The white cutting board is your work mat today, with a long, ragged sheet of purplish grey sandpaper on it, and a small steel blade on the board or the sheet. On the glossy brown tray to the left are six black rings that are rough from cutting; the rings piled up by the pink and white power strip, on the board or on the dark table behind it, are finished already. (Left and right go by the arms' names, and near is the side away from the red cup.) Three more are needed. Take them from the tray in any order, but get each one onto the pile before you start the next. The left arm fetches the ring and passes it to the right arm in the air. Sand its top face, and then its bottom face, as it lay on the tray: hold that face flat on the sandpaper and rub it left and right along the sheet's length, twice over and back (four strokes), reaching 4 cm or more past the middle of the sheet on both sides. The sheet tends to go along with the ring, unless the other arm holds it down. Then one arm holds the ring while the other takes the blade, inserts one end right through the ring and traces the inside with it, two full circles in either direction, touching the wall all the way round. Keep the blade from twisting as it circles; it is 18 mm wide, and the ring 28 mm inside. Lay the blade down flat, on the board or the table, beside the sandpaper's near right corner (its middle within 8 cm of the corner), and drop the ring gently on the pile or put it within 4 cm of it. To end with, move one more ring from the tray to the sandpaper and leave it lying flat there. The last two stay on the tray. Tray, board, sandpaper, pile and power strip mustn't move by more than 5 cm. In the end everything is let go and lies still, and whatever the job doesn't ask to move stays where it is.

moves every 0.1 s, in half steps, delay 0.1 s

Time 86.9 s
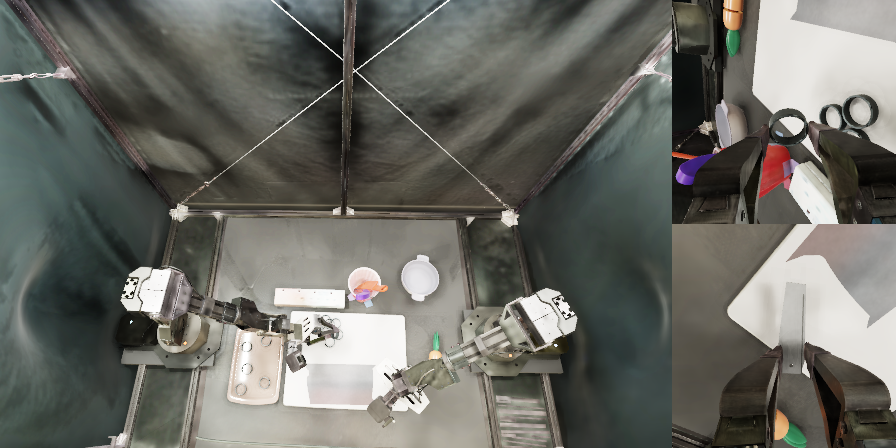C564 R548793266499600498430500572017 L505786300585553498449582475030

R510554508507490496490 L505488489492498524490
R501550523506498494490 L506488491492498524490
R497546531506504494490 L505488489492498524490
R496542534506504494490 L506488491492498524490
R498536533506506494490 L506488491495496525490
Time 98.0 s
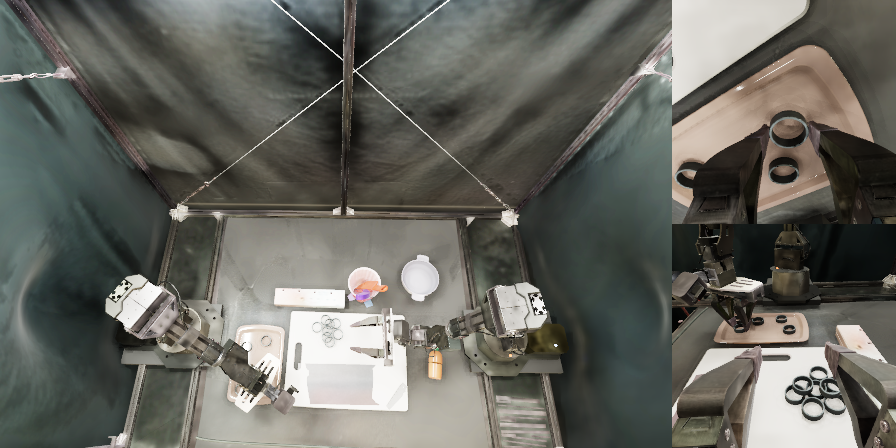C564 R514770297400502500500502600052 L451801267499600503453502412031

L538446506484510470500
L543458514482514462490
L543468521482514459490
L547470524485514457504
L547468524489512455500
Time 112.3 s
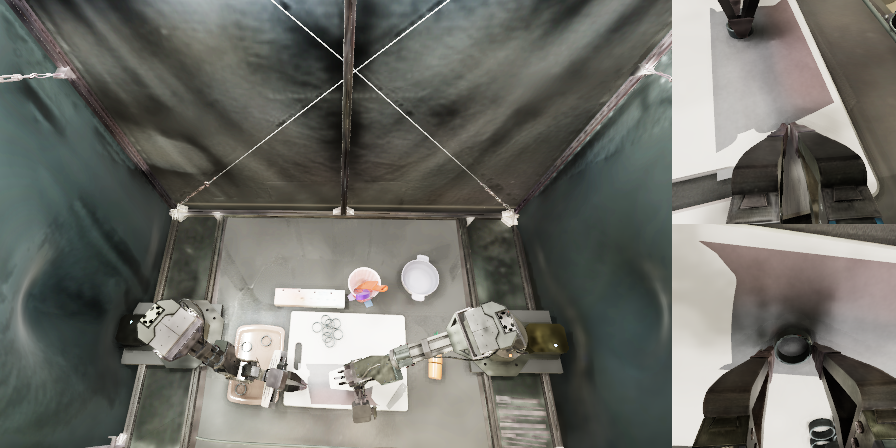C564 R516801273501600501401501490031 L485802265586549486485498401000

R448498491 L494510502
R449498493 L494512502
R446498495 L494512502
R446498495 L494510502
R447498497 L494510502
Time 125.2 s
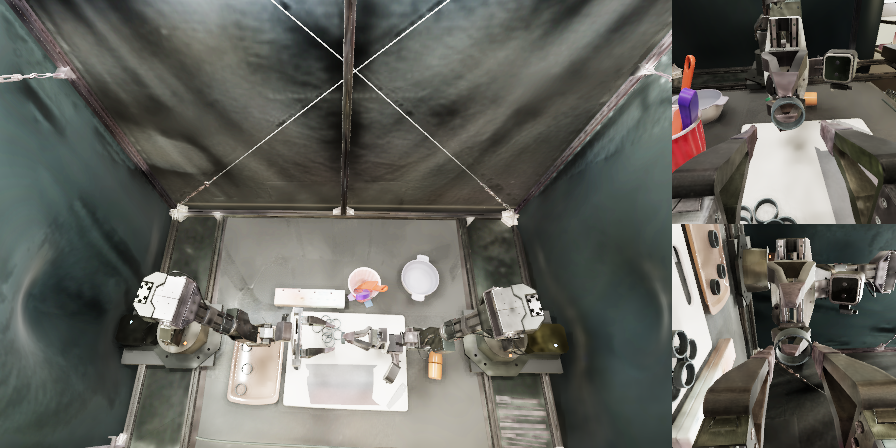C564 R509766296400500500500400502031 L506766294600501501501497400051

L514506500
L513510498
L514510500
L516510499
L518510498
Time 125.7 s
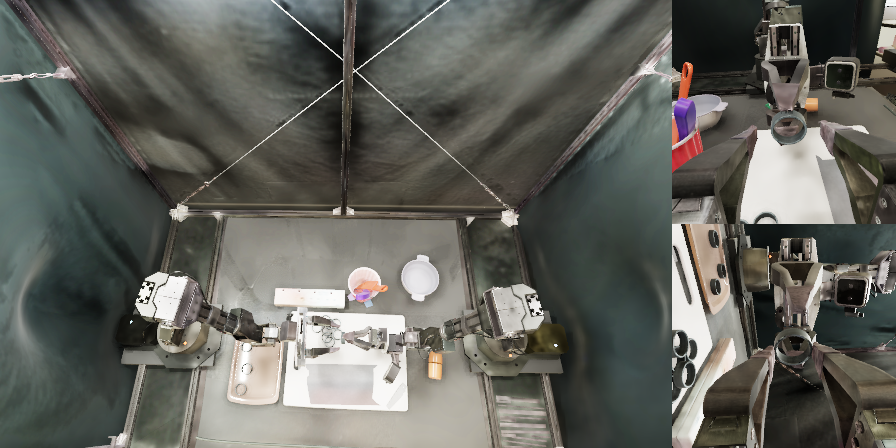C564 R509766296400500500500400502031 L509765294600500501501496400051

L513510498
L507510500
L503510501
L501512502
L501512502
L501510502
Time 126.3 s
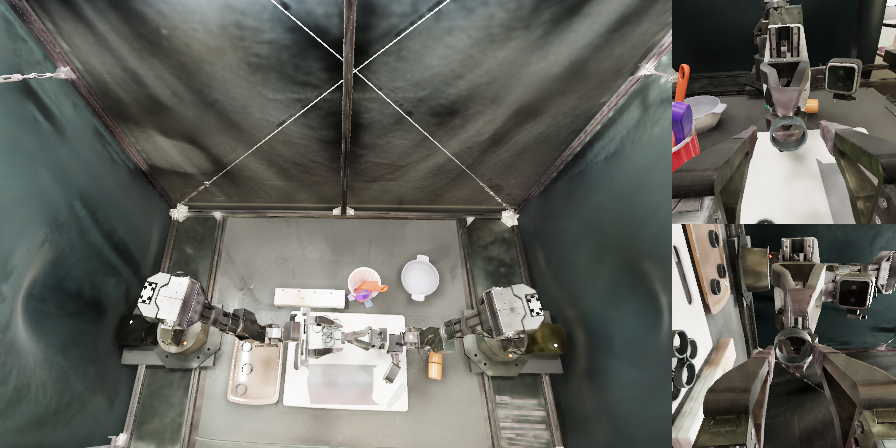C564 R509766296400500500500400502031 L511765294600500501501496400051

L501506502
hold
hold
hold
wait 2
L500500500502500499463
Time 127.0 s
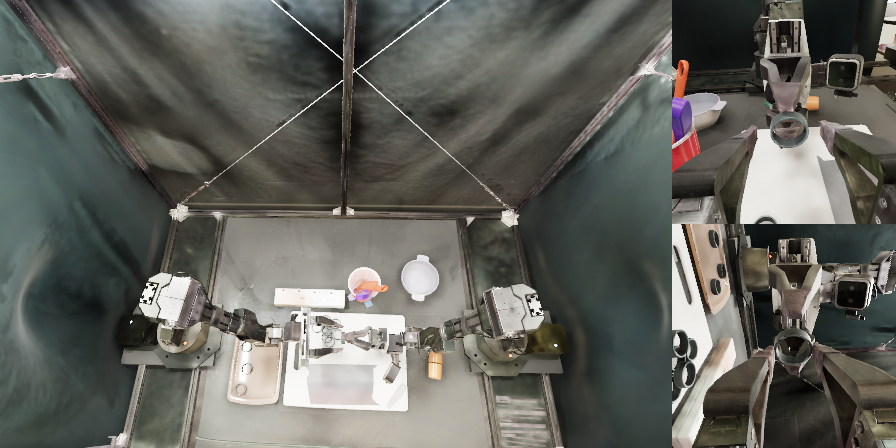C564 R509766296400500500500400502031 L511766294600501501501497400051

L500500500500498500463
L500500500500498500475
L500498500500500500484
L500498500500500500484
L500498500500500500484
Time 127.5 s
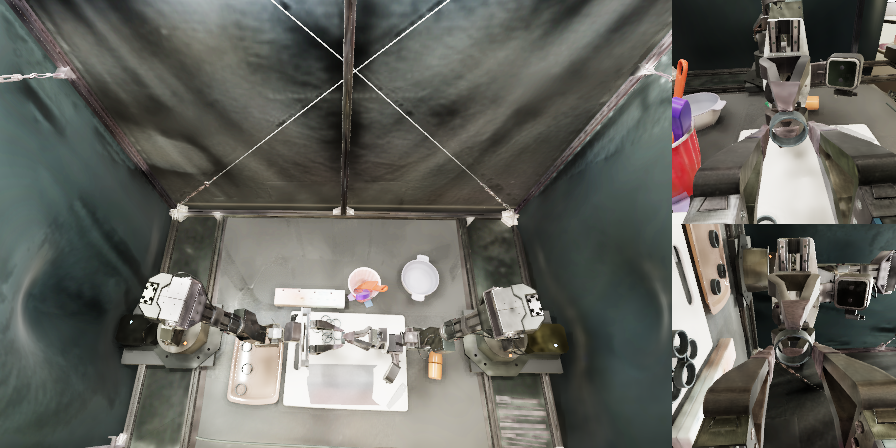C564 R509766296400500500500400502031 L511766294600501501501497400031

R501500502500502500514
R500500500500500500513
R500500500500500500510
hold
hold
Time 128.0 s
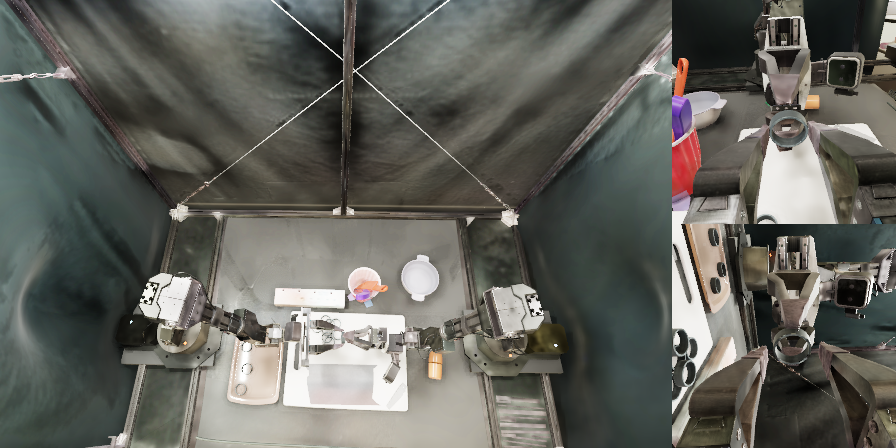C564 R509766296400500500500400502042 L511766294600502502502497400031

hold
R513500498
R524500500
R542502498496500498500 L499502496504502502490
R553502493492498498500 L498506494507502507490
R545510484479498495500 L494514487517506518490
R530518477470498491500 L492520484524508525490
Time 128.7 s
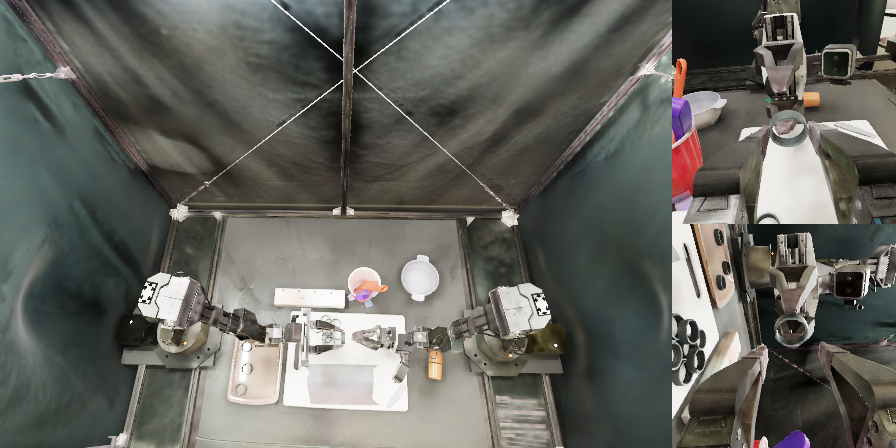C564 R516767296400501500499400506042 L511767294600504501501501400031

R520528472462498487460 L488526479527512530490
R518532469460498484460 L486530476530514533490
R518534469459498482472 L485530474530516533490
R515534468456500481492 L487528473530518530490
R516536470456502481500 L488528475528520532490
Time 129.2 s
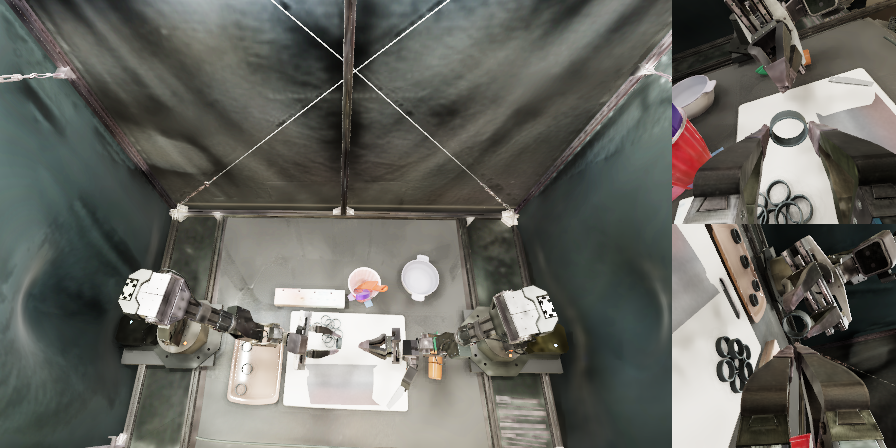C564 R520773291401511498489407535000 L508773291596527496489522403031

R516536470458502480500 L489528473530520530490
R518536469458502480500 L489526473529522529490
R516534470459504482500 L488528472527522530490
R518534469459506482500 L489526473527522530490
R517536467458506480500 L488524475527524530490
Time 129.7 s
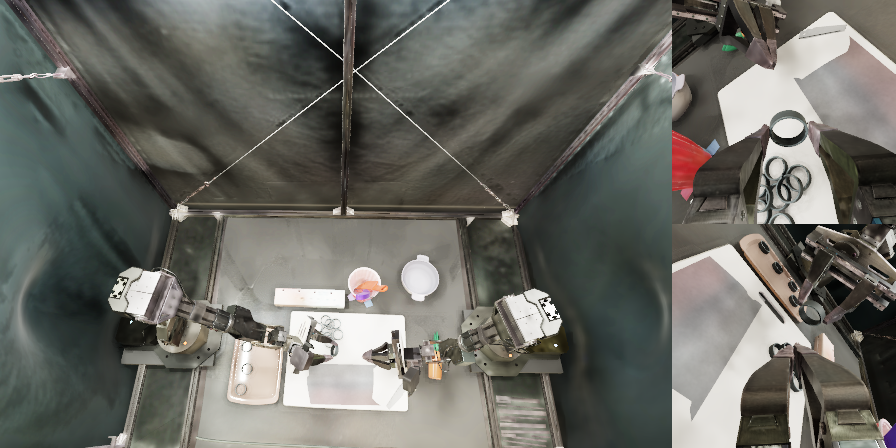C564 R523780285403523494479426564000 L505780286586550490467540415031

R518538469459506479500 L489524476525524529490
R519540471459508479500 L489524476525524529490
R518540469459510479500 L489524476522524529490
R518542469461510478500 L488524475523524530490
R516540470461510478500 L489528476526526531490
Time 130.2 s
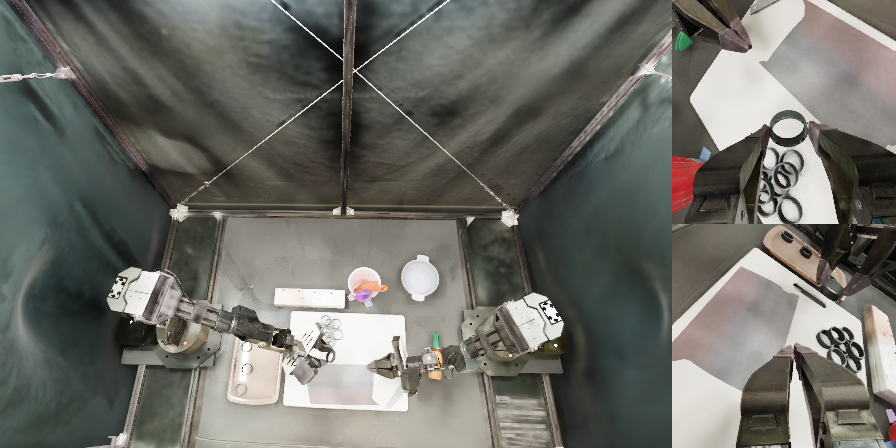C564 R527787279407535491475455586000 L502784282571569487443546432031

R513538469461512478500 L487530477527530530490
R513538465462512480500 L488530479525530529490
R512536463462512480500 L488530479521528532490
R512534468465514480500 L489530476520528533490
R509532470469514482500 L489528476518530531490
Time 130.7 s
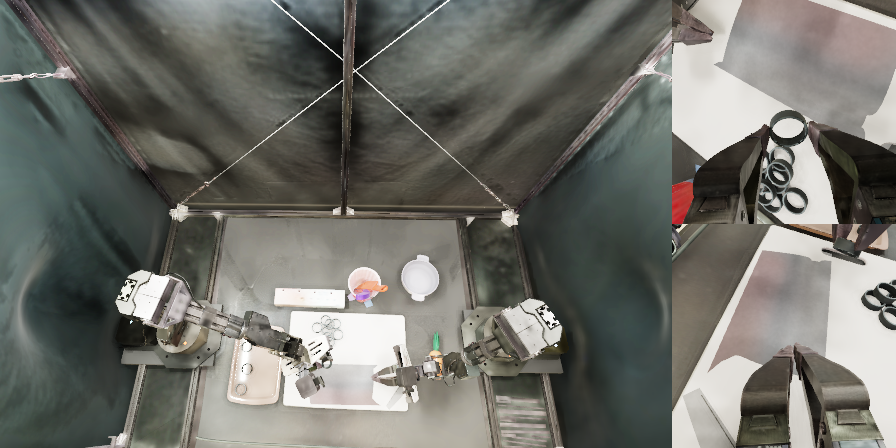C564 R531795273412546488480488597000 L499790279551585489420542457031

R506532477479510487500 L487526477518530531490
R503530483487504492500 L487526477517530532490
R499528491495502496500 L487526477517530532490
R498524494 L487526477517530532490
R497518495 L487524477515530533490
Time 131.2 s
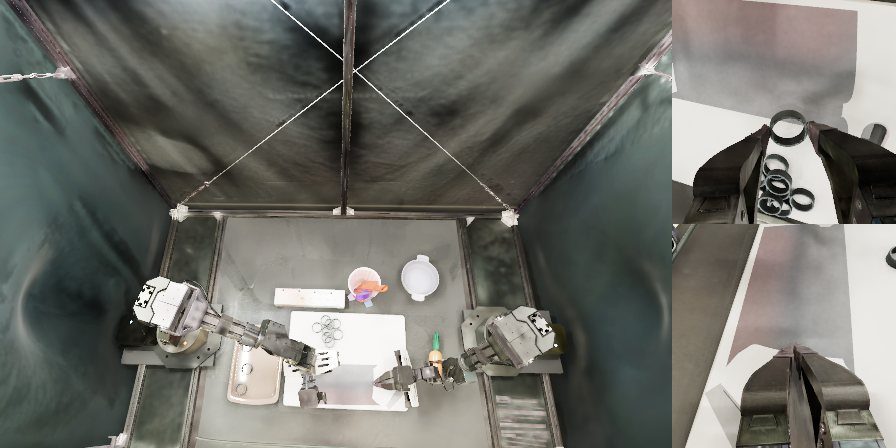C564 R533801270415551488487502599000 L496795276528596492405526483031

R497514492 L485524478515532533490
R501514494 L487524480514530532490
R504514495 L487522480512526528490
R502512496 L490522485508518519490
R502512496 L493520490503510512490
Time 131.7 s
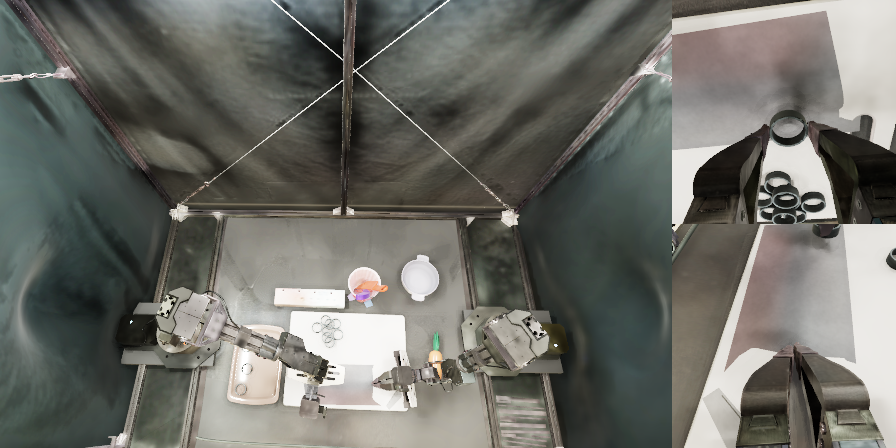C564 R532802270414549488487502599000 L493799273506600499400506505031

R502512496 L496516491502506506490
R502512496 L497516492
R503512498 L497518492
R503510498 L498516494
R503510498 L498514494
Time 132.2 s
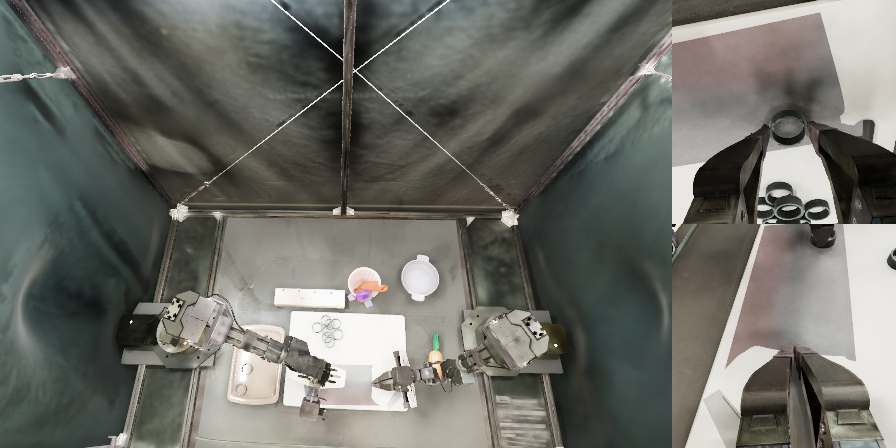C564 R532802270414549488487503599000 L492802273502600500401502510031

R503510498 L496514493
R503510498 L494510494
R503510498 L494510494
R503510498 L494510494
R503510498 L494510494
R503510498 L494510494
R503510498 L494510494
R503510498 L494510494
R503510498 L494508494
R503510498 L494508494
R503510498 L494508494
R503510498 L494508494
R503510498 L494508494
R503510498 L494508494
R503510498 L500502493
R503510498 L506498494
R503510498 L520498491
R503510498 L534496489
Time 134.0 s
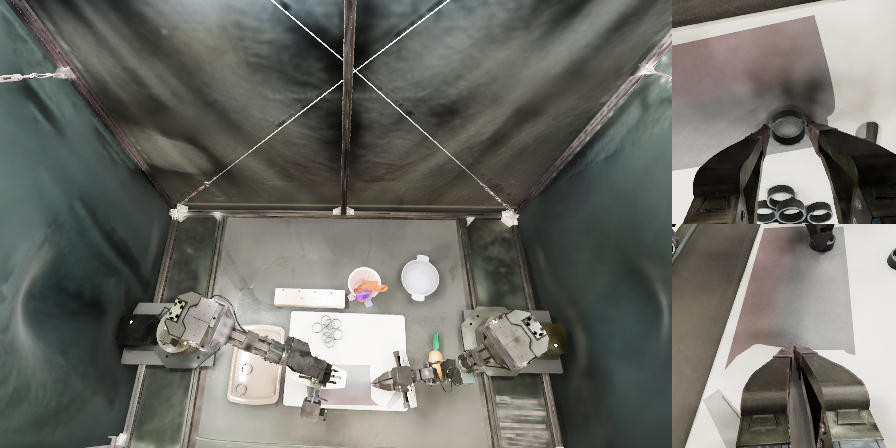C564 R532802270414549488487503599000 L493803272501600501401501510031

R503510498 L545496489
R503510498 L549498491
R503510498 L552498494
R503510498 L554498495
R503510498 L553498496
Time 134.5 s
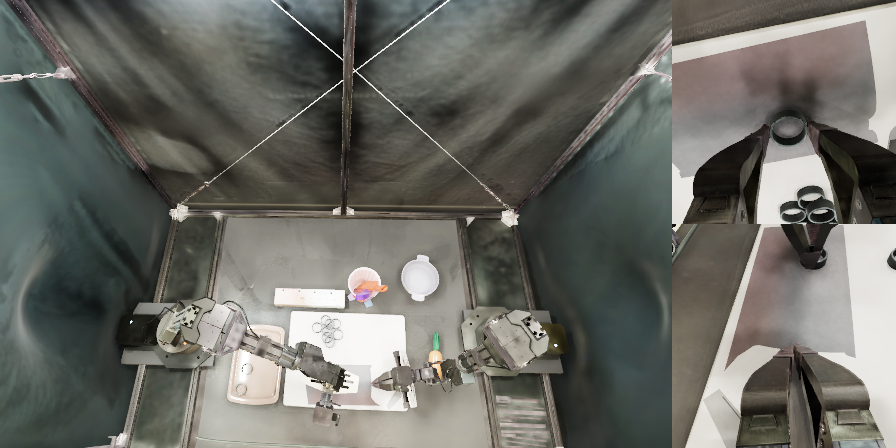C564 R532802269414549488487503599000 L502803270500600501401500512031

R503510498 L554498498
R504512499 L553498500
R504512499 L555498499
R504510499 L554498502
R504512499 L554496502
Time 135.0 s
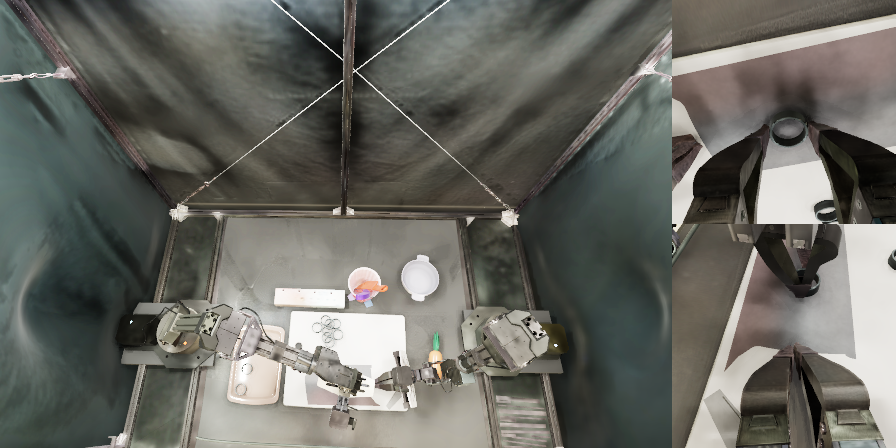C564 R532802269414549487487502599000 L512804268500600501401500512031

R504512499 L553496503
R504512499 L551496504
R504512499 L542496505
R504510499 L533496507
R504510499 L522498507
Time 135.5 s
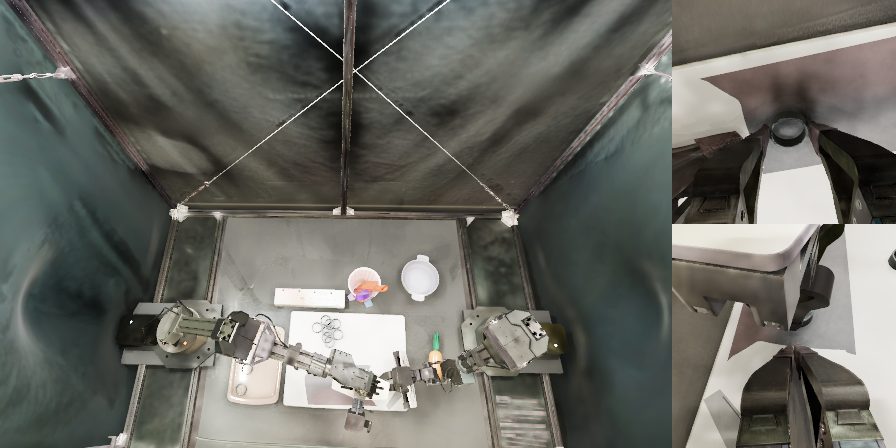C564 R532802269414549487487502599000 L521804266500600501401500512030

R504510499 L513498508
R504510499 L505498511
R504510499 L501500512
R504510499 L485502513
R504510499 L471504515
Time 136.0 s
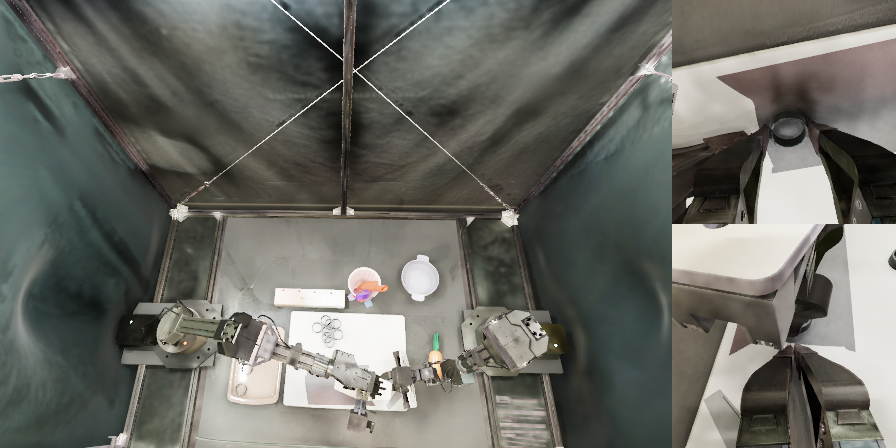C564 R532802269414549487487502599000 L522804266501600500401501512030

R504510499 L453502517
R504510499 L437504518
R504510499 L429504516502498506490
R504510499 L426504516502496506490
R504510499 L426504511501496504490
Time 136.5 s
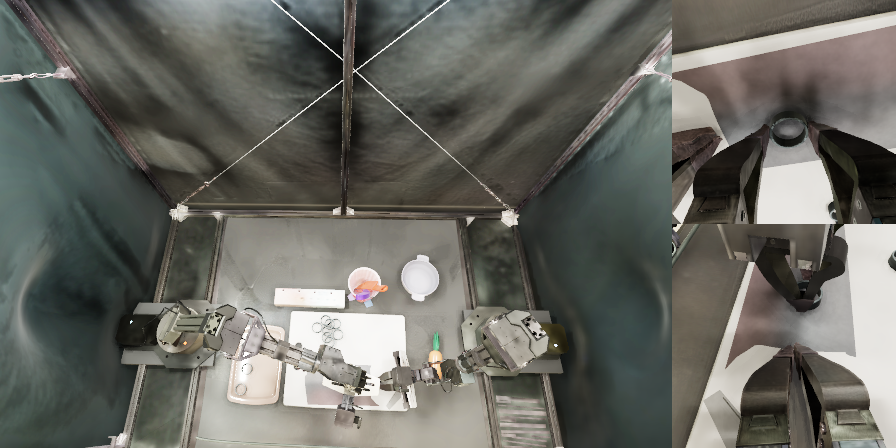C564 R531802269414549487487502599000 L514804269503600500401503512030

R506510498 L426504511
R506510498 L425504510
R506510498 L425504510500498507490
R506512498 L426504509502498506490
R507512500 L428504507
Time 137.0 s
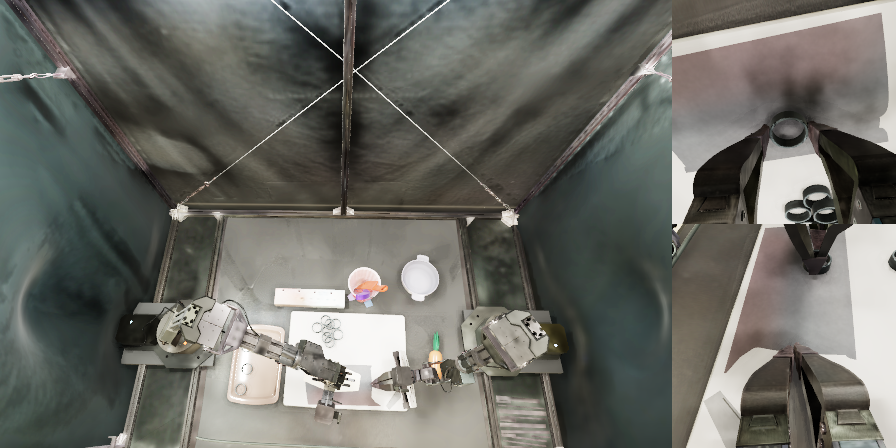C564 R531802269414549487487503599000 L501804271503600500401503511030

R506510498 L438502505
R506510498 L448502506
R506510498 L471498503
R506510498 L488494501
R506510498 L509494496
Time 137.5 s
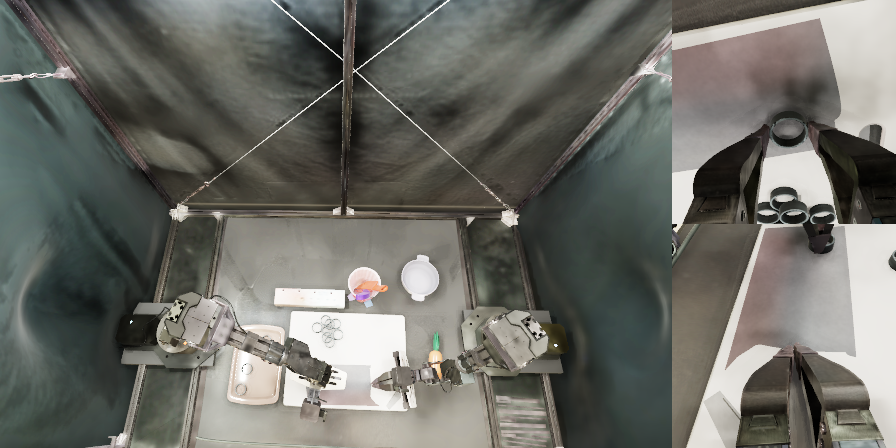C564 R531802269414549487487503599000 L493804272502600501401502511030

R506510498 L524494496
R506510498 L543494493
R506510498 L550494493
R506510498 L553494496
R506510498 L554494498
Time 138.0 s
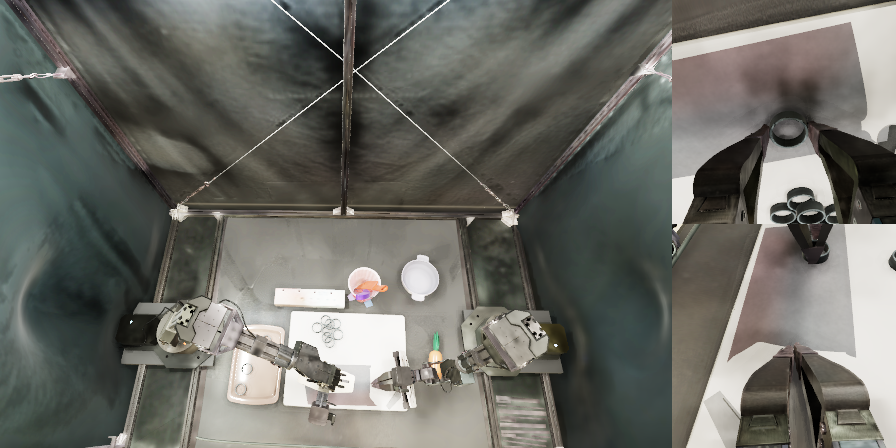C564 R531802269414549487487503599000 L499804270500600501401500511030

R506510498 L557494498
R506510498 L557496498
R506510498 L555494496
R506510498 L556494501
R506510498 L555494499
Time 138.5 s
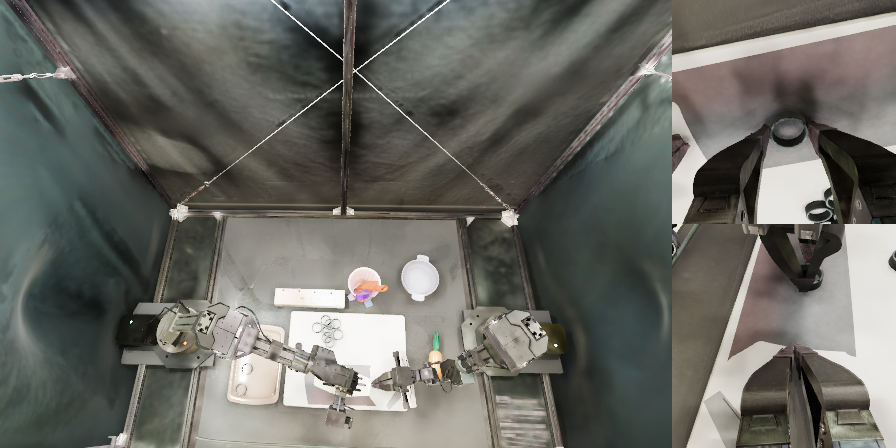C564 R531802269414549487487503599000 L509804268500600501401500511030

R506510498 L550494500
R506510498 L538494503
R506510498 L534494504
R506510498 L531494506
R506510498 L529494504
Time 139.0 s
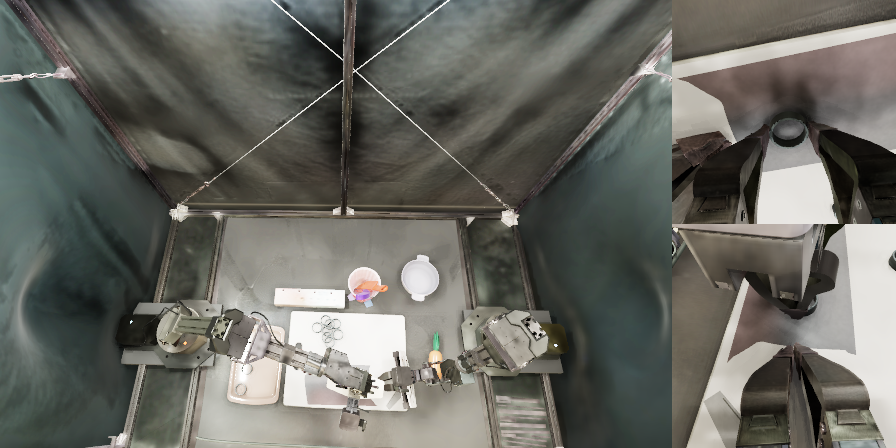C564 R531802269414549487487503599000 L517804267500600501401499511030

R506510498 L525494505
R506510498 L520494508
R506510498 L520494508
R506510498 L522494507
R506510498 L519496507
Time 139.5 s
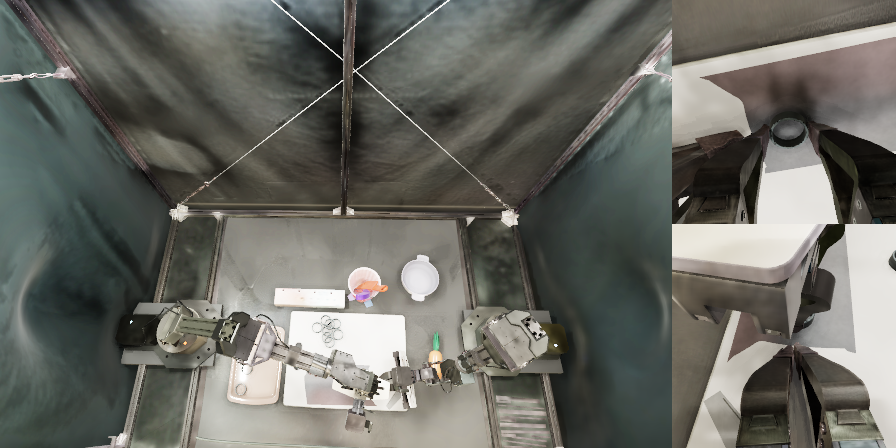C564 R531802269414549487487503599000 L521804266500600501401499511030

R506510498 L516496509
R506510498 L511496509
R506510498 L508496509
R506510498 L508496509
R506510498 L508496509
